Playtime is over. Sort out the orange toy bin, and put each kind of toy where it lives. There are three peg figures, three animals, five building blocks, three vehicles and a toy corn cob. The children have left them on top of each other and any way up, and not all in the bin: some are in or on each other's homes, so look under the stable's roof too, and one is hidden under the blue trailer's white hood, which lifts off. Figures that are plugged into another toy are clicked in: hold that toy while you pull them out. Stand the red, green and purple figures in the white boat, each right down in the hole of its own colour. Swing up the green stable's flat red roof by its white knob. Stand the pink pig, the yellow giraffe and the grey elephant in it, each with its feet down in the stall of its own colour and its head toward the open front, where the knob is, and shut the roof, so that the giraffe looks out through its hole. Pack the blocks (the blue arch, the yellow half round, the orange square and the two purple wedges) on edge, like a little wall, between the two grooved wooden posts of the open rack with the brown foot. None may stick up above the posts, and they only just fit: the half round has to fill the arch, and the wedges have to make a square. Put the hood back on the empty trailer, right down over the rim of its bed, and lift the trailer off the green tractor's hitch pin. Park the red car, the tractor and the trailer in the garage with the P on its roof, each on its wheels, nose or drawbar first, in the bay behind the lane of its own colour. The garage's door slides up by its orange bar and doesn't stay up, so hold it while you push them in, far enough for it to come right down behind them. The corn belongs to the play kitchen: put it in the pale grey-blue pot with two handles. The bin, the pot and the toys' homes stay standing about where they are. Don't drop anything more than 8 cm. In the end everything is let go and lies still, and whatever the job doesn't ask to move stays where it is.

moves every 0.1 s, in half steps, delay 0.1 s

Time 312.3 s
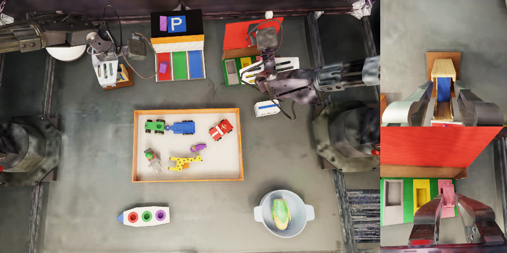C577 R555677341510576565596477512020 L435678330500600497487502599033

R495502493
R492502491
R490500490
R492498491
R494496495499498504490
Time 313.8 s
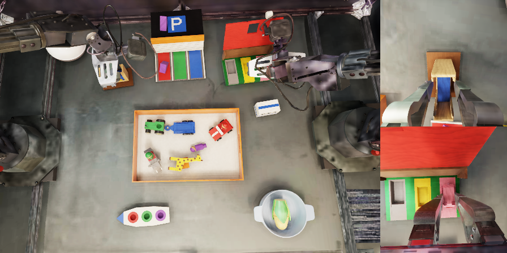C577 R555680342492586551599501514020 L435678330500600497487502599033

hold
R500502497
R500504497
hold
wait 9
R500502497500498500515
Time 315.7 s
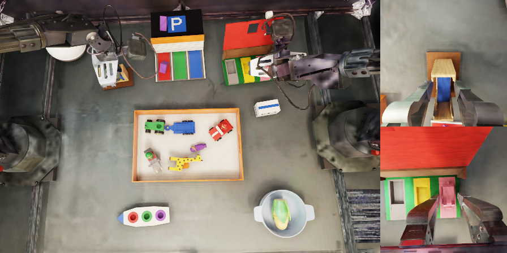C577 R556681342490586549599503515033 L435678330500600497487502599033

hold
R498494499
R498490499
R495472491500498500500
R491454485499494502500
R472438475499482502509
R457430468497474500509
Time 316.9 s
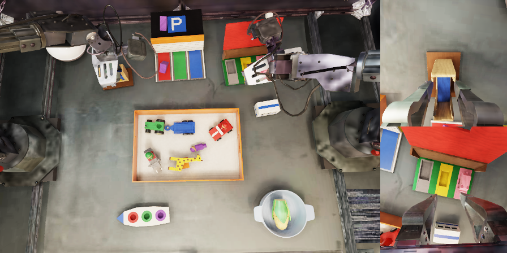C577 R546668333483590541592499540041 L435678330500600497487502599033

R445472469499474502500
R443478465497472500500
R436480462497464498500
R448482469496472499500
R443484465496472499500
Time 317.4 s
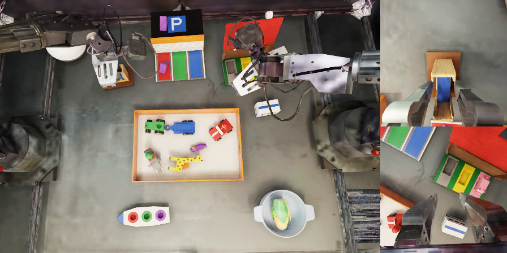C577 R535664326476591534580498560041 L435678330500600497487502599033

R436484459496466499500
R448486466497474500500
R444488461494472501500
R437488457494464498500
R426490446494458498500
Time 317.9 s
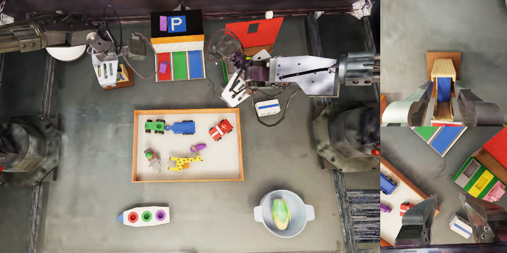C577 R524663319473593525564498576041 L435678330500600497487502599033

R424492442494456498500
R424496442493456499500
R424496442493456499500
R422500443493458499500
R424502442493458499500
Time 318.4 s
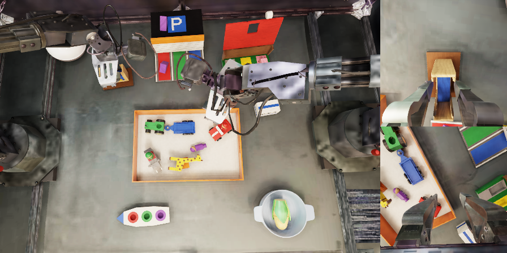C577 R509665308472595511535499594041 L435678330500600497487502599033

R444498461494472501500
R450502463494476501500
R451506466496476502500
R447506463496474502500
R460498470498482503500
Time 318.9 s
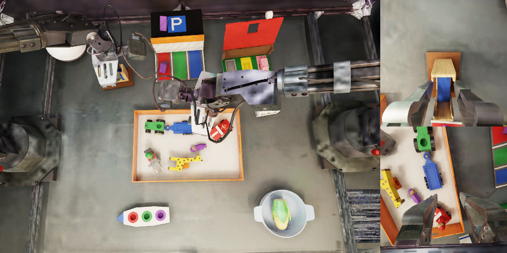C577 R498669300474597501513502599041 L435678330500600497487502599033

R467498477496486505500
R469498481496486505500
R469498481496488505500
R472496483496490505500
R474494484499490504500
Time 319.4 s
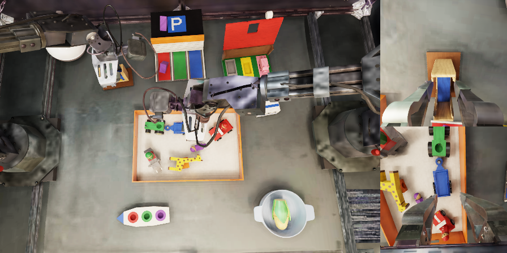C577 R494673296476597497503504600041 L435678330500600497487502599033

R476494486499490504500
R480490487498494506500
R482490488498494506500
R477488487498494506500
R479488488499496504500
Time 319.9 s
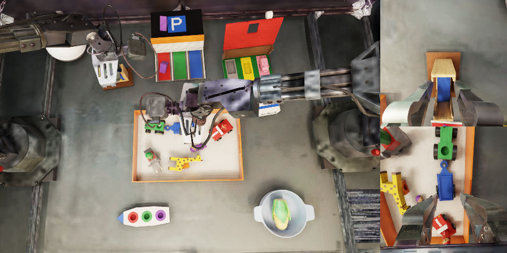C577 R492675294477597495498505600041 L435678330500600497487502599033

R482486491499498507500
R483482492499498507500
R487482494499498507500
R488482496
R488482496
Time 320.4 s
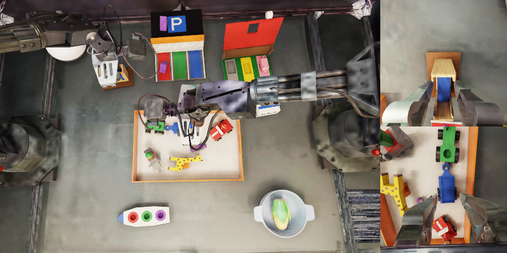C577 R491676294477597495497505600041 L435678330500600497487502599033

R488482496
R491486495
R494488498
R497490500
R497490500
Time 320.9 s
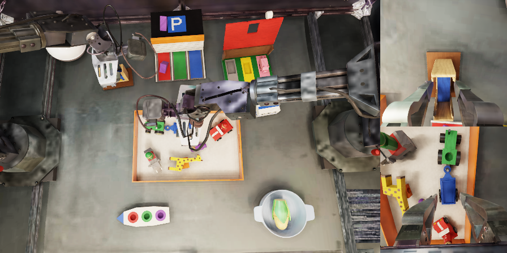C577 R490675293475597494497505600041 L435678330500600497487502599033

R497494500
R497494500
hold
hold
hold
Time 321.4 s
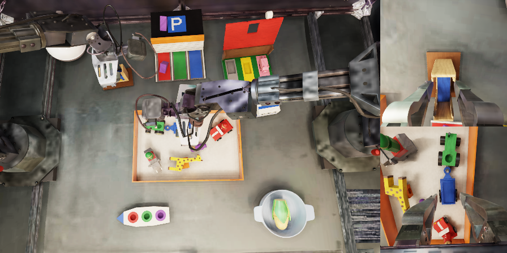C577 R489674293474596494497505600041 L435678330500600497487502599033

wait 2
R502508501
R502514501
R497528500
R497540500
R500546500499500494500
R503548500501500493500
R501544498499500494500
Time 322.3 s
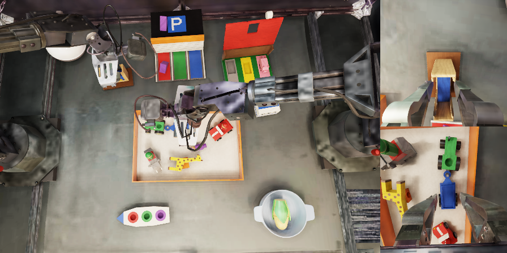C577 R487676293473596494496505600041 L435678330500600497487502599033

R500540500
R498536499
R501532498
R498530499
R497532500
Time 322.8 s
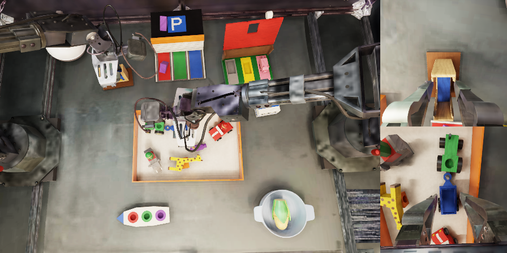C577 R486680293473596494496505600041 L435678330500600497487502599033

R498528499
R501524498
R504522498
R504520498
R504520498
R506520499
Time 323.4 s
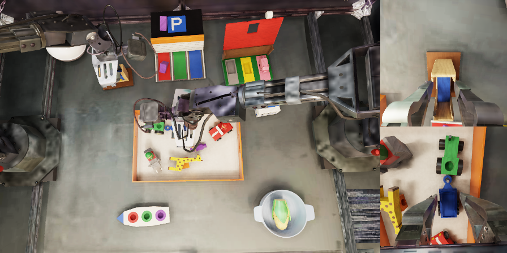C577 R486682293473596494496505600041 L435678330500600497487502599033

R504514498
R503508500500500497483
R501506498500500497483
R501502498501500498490
R501502498500500500491
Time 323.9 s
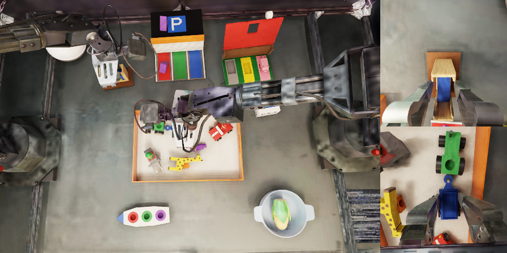C577 R486684293475597494496505600034 L435678330500600497487502599033

R501502498500500500491
R501502498500500500491
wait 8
R499496502
R497490500
R497478500
R496462502
R494454501
R489442501
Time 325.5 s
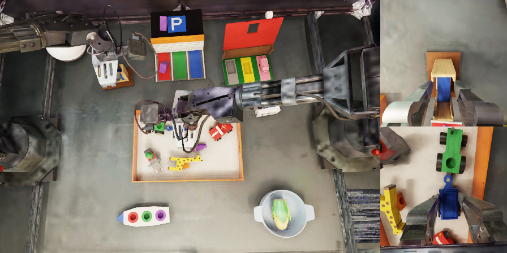C577 R487684293478597494496505600034 L435678330500600497487502599033

R486444502499502507490
R489454501499502507490
R487454507501506508490
R487450513501512508490
R493440528501524506490
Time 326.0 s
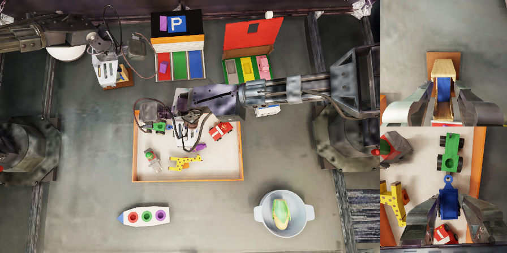C577 R488679293478597494498505600034 L435678330500600497487502599033

R495432542501534506490
R496432556502542507490
R499434568502546507490
R501440572502546507490
R500444571502546507490
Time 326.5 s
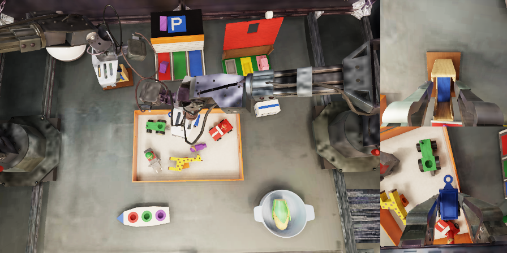C577 R490672300478598501525505597034 L435678330500600497487502599033

R500448571504546508490
R502448571504544508490
R502450571504544508490
R503452574502546507490
R504454572503546505490
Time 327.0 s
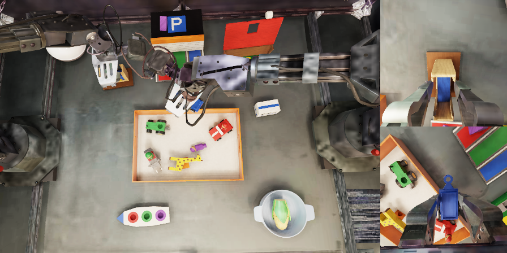C577 R493668312480598509556504583034 L435678330500600497487502599033

R504456572503546505490
R507462572503546505490
R508468573503546505490
R510472574505546504490
R511476573503546502490
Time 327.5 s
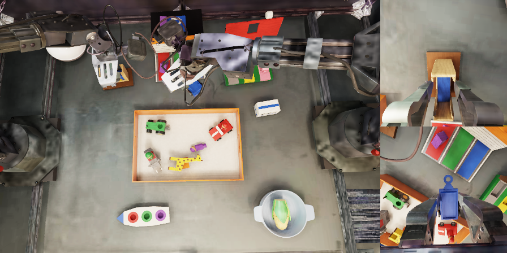C577 R496663324483597517581504559034 L435678330500600497487502599033

R514484572502546501490
R517486572502546501490
R510488552503530502490
R508492547503526502490
R508494545503528502490
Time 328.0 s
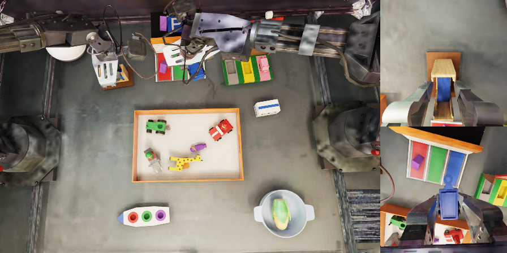C577 R500662334489597521595503532034 L435678330500600497487502599033

R511496547503528500490
R509492540503522500490
R505492535503518502490
R504494531503514502490
R504494531503514502490
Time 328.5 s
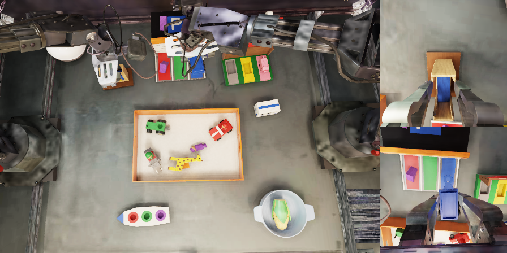C577 R502664339493597523598503517034 L435678330500600498487502599033

R504496534503514502490
R504494531503514502490
R502494530503512502490
R500492528503510502490
R501490524502506501490
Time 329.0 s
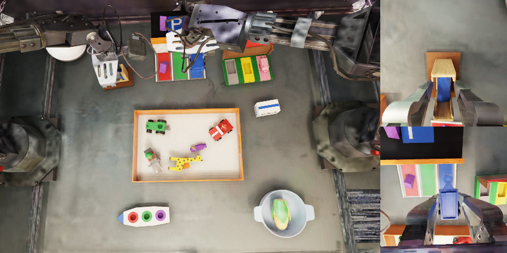C577 R503665341495597523599503510034 L435678330500600498487502599033

R499488520
R499488517
R500488516
R500488516
R500490513
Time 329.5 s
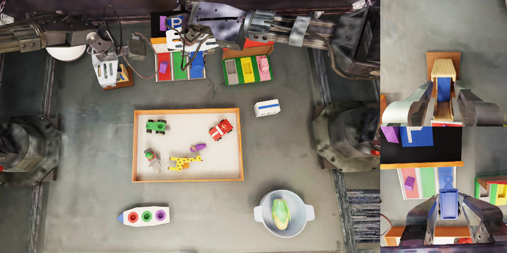C577 R503665343495597523600503508034 L435678330500600498487502599033

R500492510
R499494504
R499496502
hold
hold
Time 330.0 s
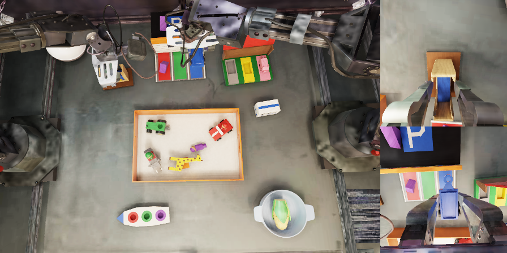C577 R503664344495597524600503507034 L435678330500600498487502599033

hold
R504504498503500500490
R507506495
R507520495504500501490
R504528495504500501490
R501538496
R502548494
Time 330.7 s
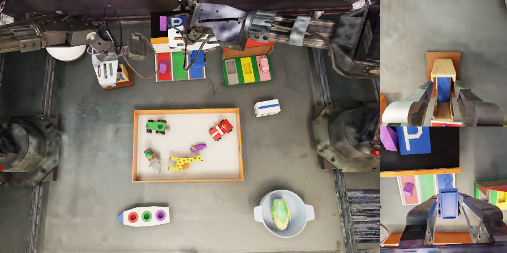C577 R503667345494596527600504507034 L435678330500600498487502599033

R502560491
R505560491
R505546491
R505540491
R505538491
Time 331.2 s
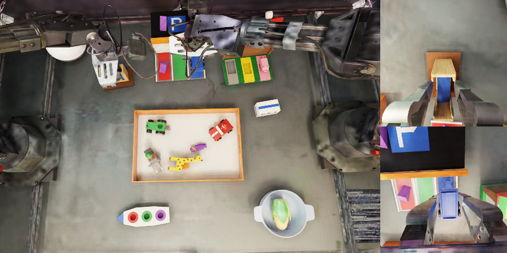C577 R503675346493596528600505508034 L435678330500600497487502599033

R506538489
R506534489
R506530489
R503530490
R504530488
